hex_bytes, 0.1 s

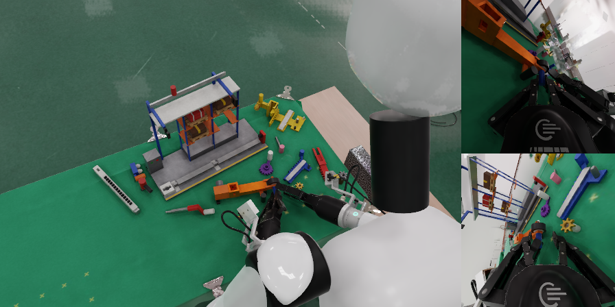R 166 1149 661, -68 40 61, 56 82 9, 52. L 143 1153 641, 23 31 92, 63 -77 10, 16. Camera 1196, 0 82 57, 100 0 0

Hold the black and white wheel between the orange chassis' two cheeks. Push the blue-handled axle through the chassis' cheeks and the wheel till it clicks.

85E77D7D98577B572178580D801802800800800FFF
